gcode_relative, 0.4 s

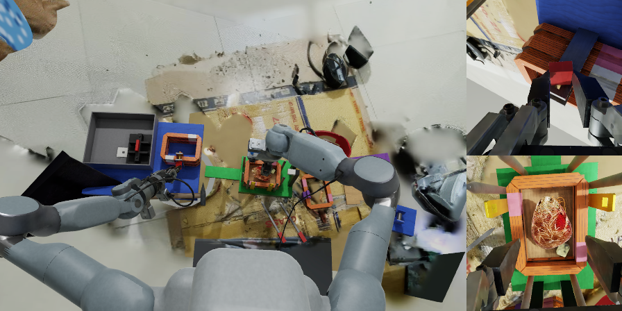R 504 -83 150, 0 9 -100, 100 -5 0, 64. L 459 244 225, 63 -38 -67, 2 88 -47, 20. Camera 71 31 1518, 33 1 -95, 6 -100 1

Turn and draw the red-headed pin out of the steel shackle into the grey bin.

T1 G91 G1 X0.0 Y0.0 Z0.0 A0.0 B0.0 C0.0 S62.7
T2 G91 G1 X0.0 Y1.5 Z-0.9 A-16.3 B0.6 C0.2 S0.0
